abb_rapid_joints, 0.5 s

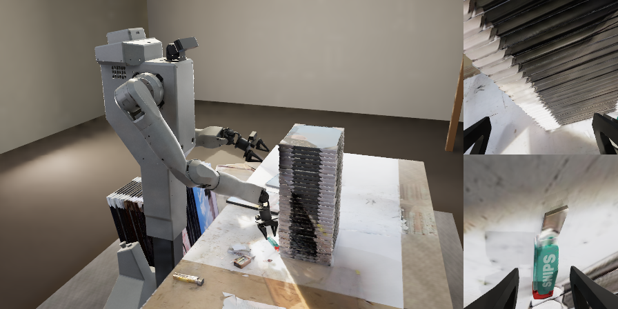R joints -32 5 72 41 69 -19 58, 526 126 35, 30 -17 -94, 72 68 11, 46. L joints -30 16 -1 -133 -6 36 0, 443 258 419, 93 2 -38, -12 -93 -34, 89. Camera 984 -1643 1142, -33 88 -34, 94 35 0
T_ROB_R: MoveAbsJ [-32.2,4.6,72.2,41.1,68.8,-19.1,58.4], vmax, fine, tool0;
T_ROB_R: g_MoveTo 45.7;
T_ROB_L: MoveAbsJ [-29.9,16.5,-0.5,-132.8,-6.1,35.5,0.0], vmax, fine, tool0;
T_ROB_L: g_MoveTo 89.5;

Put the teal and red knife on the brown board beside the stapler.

T_ROB_R: MoveAbsJ [-32.6,5.5,72.1,37.5,68.7,-18.8,54.8], vmax, fine, tool0;
T_ROB_R: g_MoveTo 45.3;
T_ROB_L: g_MoveTo 89.3;
